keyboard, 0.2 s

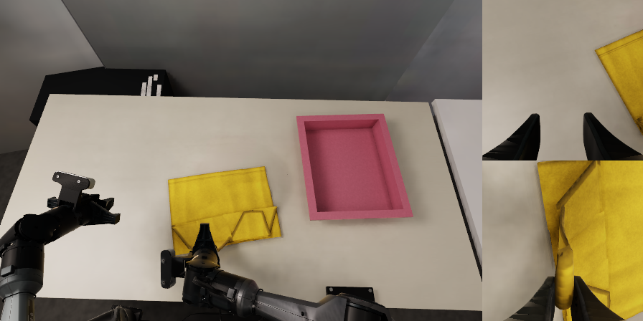R -86 758 109, -6 93 36, 0 -36 93, 11. L -338 698 223, 15 82 56, 97 -1 -25, 33. Camera 887, 0 90 43, 100 0 0

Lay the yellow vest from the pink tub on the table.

R> a1 f7 s1 x11 L> x1
